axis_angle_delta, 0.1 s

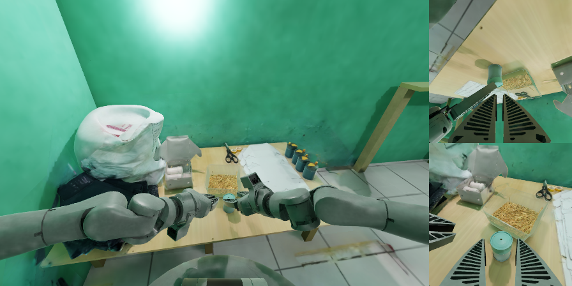R 522 -49 94, 63 40 -66, 53 -85 0, 63. L 478 27 140, 65 -46 -60, 58 82 0, 12. Base. Camera 37 27 678, 84 0 -54, 0 -100 0

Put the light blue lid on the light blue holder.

right position: -2.0 -1.0 2.6; rotation: 0.46 0.89 0.04 0.4; gripper: 6.3
left position: 0.0 0.0 0.0; gripper: 1.3
base: 0.0 0.0 0.0
